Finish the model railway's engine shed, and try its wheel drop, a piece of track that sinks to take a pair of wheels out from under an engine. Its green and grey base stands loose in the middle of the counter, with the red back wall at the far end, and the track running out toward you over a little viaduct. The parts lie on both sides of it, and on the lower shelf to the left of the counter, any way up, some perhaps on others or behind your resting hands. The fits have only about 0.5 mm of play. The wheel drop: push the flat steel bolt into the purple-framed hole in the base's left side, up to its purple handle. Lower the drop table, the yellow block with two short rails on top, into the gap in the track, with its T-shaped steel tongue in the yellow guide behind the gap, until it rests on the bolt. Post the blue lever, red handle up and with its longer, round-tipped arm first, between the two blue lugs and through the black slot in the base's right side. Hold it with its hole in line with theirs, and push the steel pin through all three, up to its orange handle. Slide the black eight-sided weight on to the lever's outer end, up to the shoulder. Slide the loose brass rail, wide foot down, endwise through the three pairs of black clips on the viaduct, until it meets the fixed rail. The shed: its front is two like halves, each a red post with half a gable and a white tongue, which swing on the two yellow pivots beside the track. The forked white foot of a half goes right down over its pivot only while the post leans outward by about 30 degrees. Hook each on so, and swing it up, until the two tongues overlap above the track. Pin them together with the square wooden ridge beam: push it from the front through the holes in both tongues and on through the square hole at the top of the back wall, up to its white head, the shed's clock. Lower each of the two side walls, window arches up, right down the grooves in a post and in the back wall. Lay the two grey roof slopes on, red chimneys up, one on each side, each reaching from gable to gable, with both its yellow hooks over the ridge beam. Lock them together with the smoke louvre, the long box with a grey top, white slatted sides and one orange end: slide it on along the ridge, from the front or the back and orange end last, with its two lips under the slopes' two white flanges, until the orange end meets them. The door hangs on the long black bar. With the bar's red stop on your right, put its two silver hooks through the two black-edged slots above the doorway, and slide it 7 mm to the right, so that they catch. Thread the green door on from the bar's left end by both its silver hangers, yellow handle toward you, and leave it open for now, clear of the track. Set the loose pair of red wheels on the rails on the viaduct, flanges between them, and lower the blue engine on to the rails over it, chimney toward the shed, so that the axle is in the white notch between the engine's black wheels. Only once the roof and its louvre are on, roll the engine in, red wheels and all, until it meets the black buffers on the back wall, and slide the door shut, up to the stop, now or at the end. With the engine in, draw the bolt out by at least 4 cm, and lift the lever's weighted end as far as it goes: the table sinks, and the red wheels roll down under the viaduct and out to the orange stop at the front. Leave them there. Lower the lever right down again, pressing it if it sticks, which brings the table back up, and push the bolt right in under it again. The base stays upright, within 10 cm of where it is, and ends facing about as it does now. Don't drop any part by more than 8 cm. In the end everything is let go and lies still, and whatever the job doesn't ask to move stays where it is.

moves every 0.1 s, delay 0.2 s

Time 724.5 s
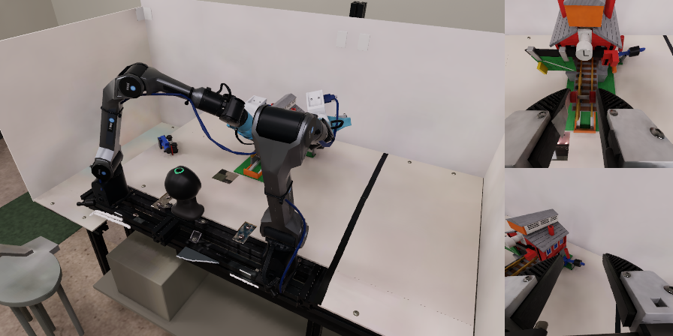C535 R554627493524533591595472486070 L508649501535571561587500450042

L501506500
L500504500
hold
hold
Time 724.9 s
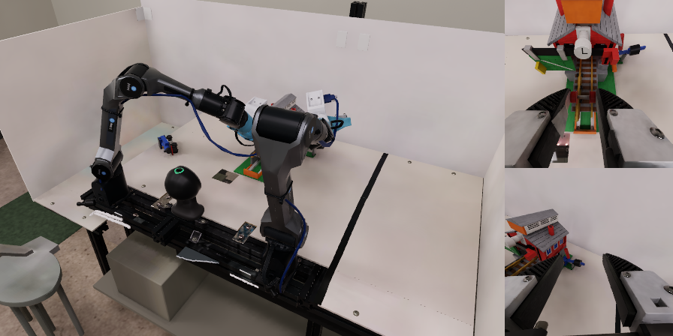C535 R554627493524533591595472486070 L508650501535571561586501449042

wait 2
L500503501
L500507501500501500490
L500506501
L500507501
L500507501
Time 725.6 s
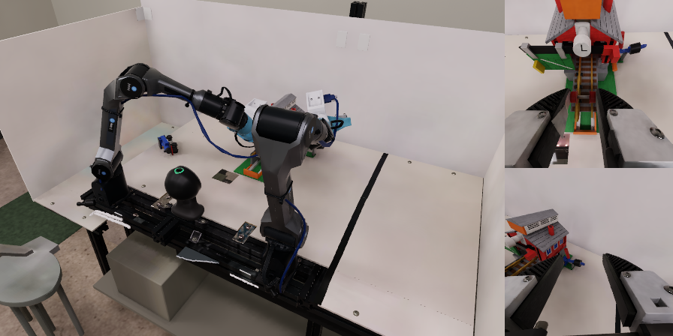C535 R554627493524533591595472486070 L508651501536571561586501449042

L500506501
L500505501500500499490
L500505501
L500504501
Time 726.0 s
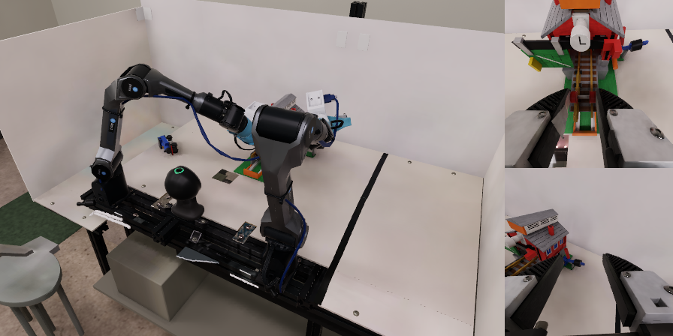C535 R554627493524533591595472486070 L508653501536571561585501448042

L500504502
L500503502
L499502502
L499501502
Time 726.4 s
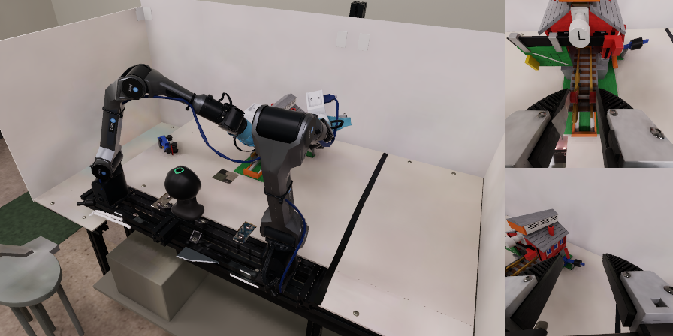C535 R554627493524533591595472486070 L508655501537570561585500448042

L499501502
hold
L499501502
hold
L499501501499500501514
L499501500499500501513
L500500500500500501511
hold
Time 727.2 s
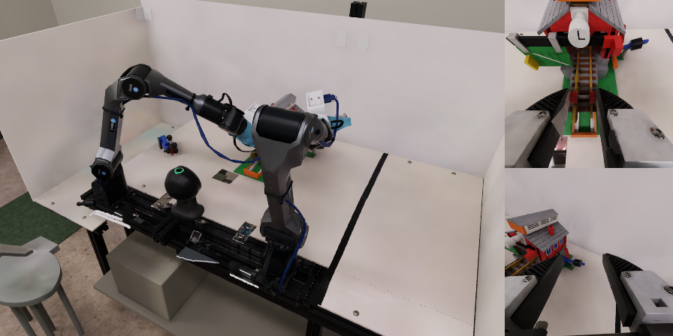C535 R554627493524533591595472486070 L509655501537570561585500448042

hold
hold
L501498500
L496489492
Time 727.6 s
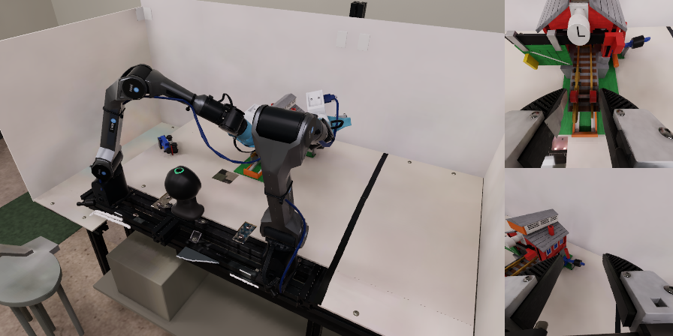C535 R554627493524533591595472486070 L508655501537571560585501447053

L491480484
L482468485499498499520
L474459489499496499520
L468471506498492500511
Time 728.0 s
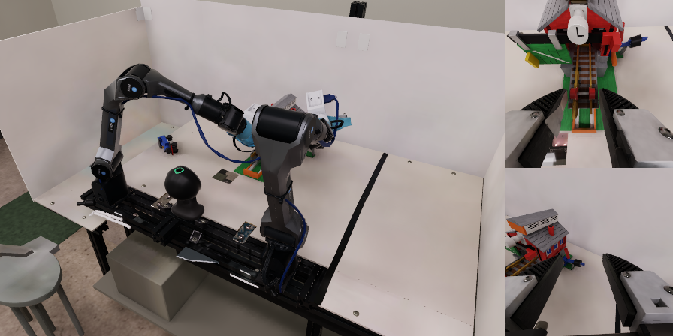C535 R554627493524533591595472486070 L508654500537571560585501447053

L465487521498488502500
L464499529497487502500
L469504527498489503500
L467504526498488502500
